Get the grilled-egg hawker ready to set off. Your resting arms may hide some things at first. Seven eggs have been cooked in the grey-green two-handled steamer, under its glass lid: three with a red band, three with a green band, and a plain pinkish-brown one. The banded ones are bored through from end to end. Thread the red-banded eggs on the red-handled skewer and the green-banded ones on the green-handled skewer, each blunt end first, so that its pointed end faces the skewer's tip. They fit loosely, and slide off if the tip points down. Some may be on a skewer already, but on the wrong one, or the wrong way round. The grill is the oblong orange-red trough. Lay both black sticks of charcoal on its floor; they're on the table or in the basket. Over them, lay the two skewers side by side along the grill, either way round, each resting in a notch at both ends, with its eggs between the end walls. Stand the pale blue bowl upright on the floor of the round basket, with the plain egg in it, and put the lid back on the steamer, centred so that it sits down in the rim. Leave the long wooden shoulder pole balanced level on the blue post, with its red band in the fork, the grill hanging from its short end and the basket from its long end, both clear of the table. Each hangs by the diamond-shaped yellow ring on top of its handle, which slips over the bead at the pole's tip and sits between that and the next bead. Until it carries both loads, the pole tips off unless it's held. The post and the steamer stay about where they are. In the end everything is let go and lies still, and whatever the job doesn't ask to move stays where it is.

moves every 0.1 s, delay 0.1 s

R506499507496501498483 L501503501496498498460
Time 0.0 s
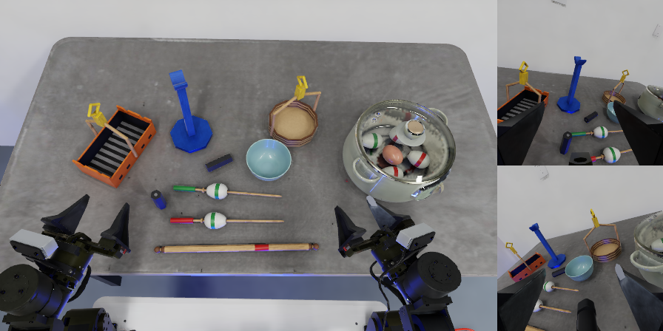C564 R553662310456515588584541535089 L437652305529511595593475474088

R512498513492503496483 L503505502492496496460
R518498519488503494491 L502510503487493494473
R522498523485503492500 L501513504484491493492
R523499525483503491500 L500514504483490492500
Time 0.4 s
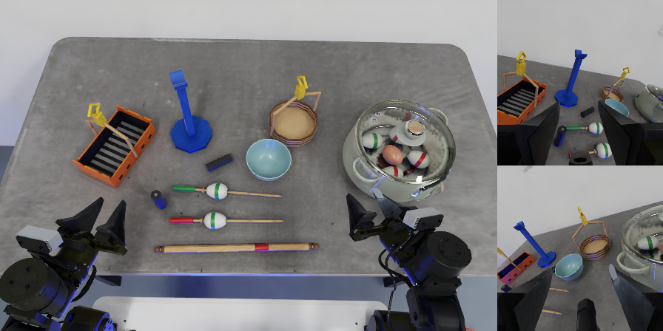C564 R561660317464532588589540522072 L439654306527522594592466482048

R522499524483503491500 L501514504482490492500
R523500524483504491500 L502514503482490491500
R525500524483504491500 L502514503483490491500
R526500524483505490500 L502514503483490492500
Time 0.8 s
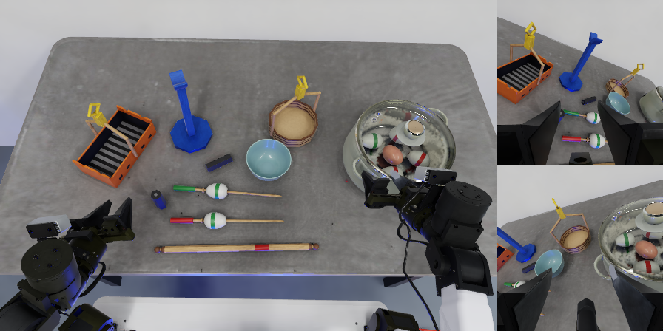C564 R569659328473554580594534509072 L441659307520541589589454501048

R526500524482505490500 L504514503483490492500
R526500524482505491500 L505515502483490493500
R526501523482505491500 L504515502483489494500
R526501522482505491500 L504516502483487496500
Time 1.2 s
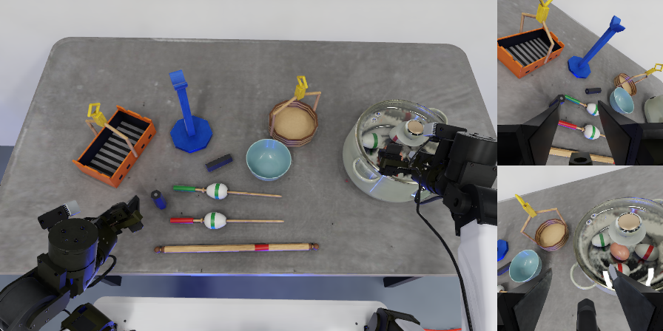C564 R579657338486573567597523496072 L443663309514558580583449523048

R526500521481505491500 L505516503484487497500
R526500521481505491500 L504517503485486500500
R526501520481505492500 L504517503485485501500
R525504520481505492500 L504517502486484503500
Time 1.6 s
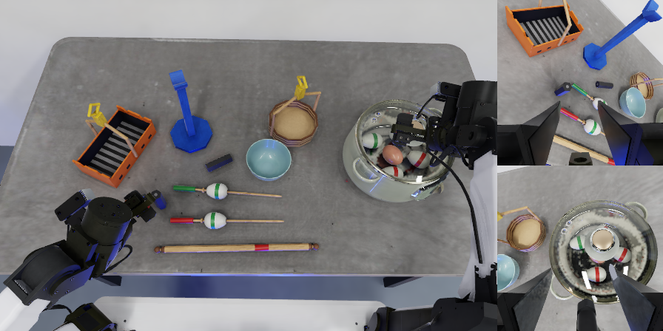C564 R589655349498586550598511485072 L446669310503573568576455546048

R524507520481505492500 L503517502487484505500
R516514513486503494500 L503517502488484507500
R508520506491501497500 L503517502488484509500
R502513503496499499500 L502517502489484510500
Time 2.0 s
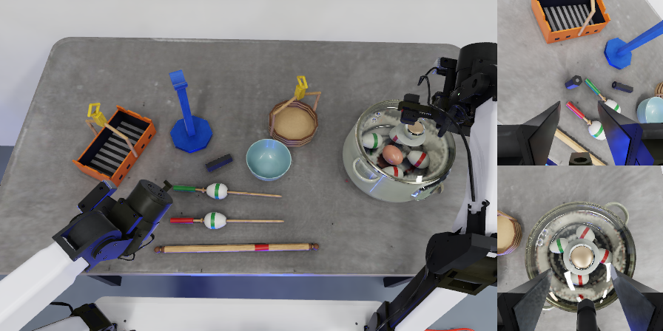C564 R596659355507593535598500479072 L449676312486584553568470567048

R501506503 L501516502490484511500
R500504502 L502517502491485513500
R500504501 L504518502493486515500
R500504501 L504518503496488518500
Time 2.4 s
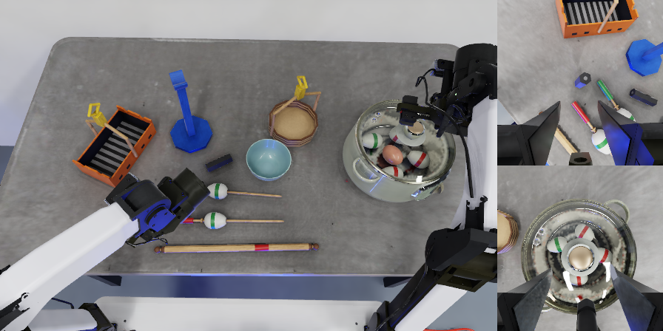C564 R596660355507594535598500480072 L453683314466586538557487581048

R500504501 L504518504500489520500
R500503501 L503517504504492521500
R500503501 L502515504507496521500
R500503501 L502513505509498521500
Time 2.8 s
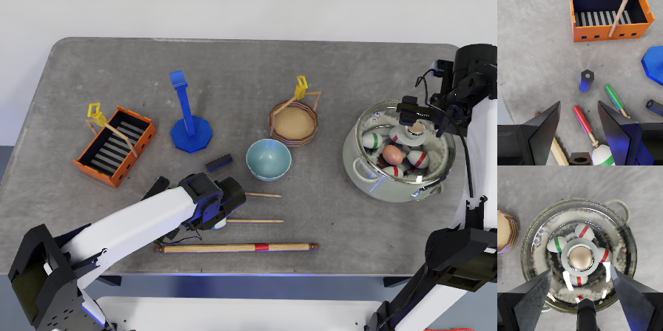C564 R596660355507594535598500480072 L456689316445576535550497586048

R500503501 L503512505509500521500
R500503501 L501511506509501519500
R500502501 L499509506508501516500
R500502501 L498507505506501514500
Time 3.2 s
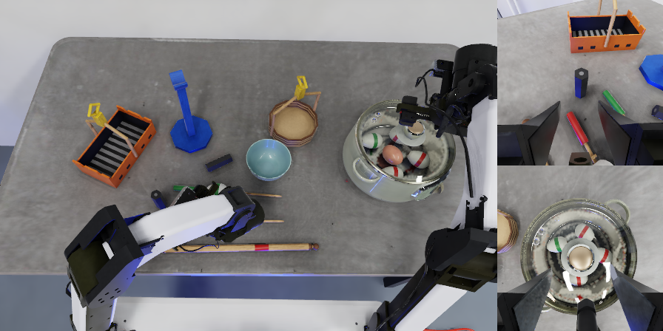C564 R596660356507594534598500480072 L458696319429556543550498587048

L497503502503501510500
L495501502501501507500
L493501502500501505500
L492503503500501505500
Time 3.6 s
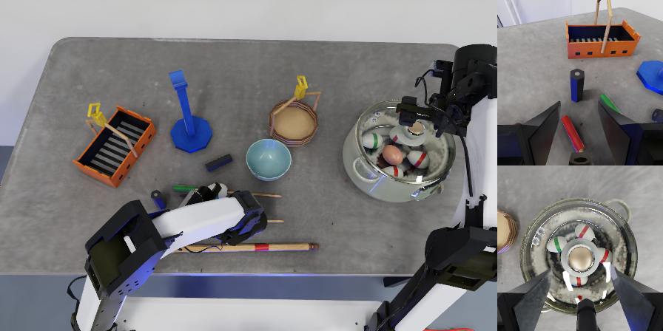C564 R596661356507594534598500480072 L458697320426551545550497586048

L493504504499501505500
L493504504499501505500
L494502502499501505500
L496500501499501505500
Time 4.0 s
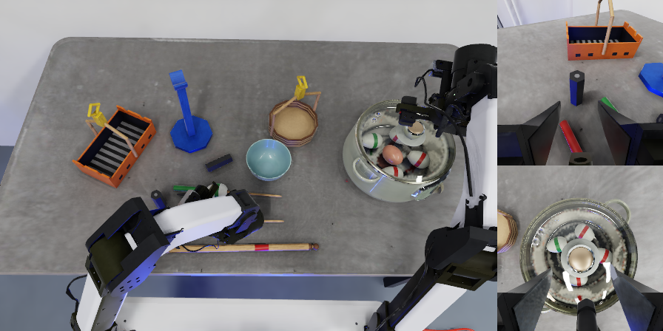C564 R596661356507594534598500480072 L456699321425549545550496587048

L497500500498501504500
L496499499498501504500
L497499499498501504500
L497499499498501504500
L497499499498501504500
L497499499498501504500
L497499499498501504500
L496499498498501504500
L496499498498501504500
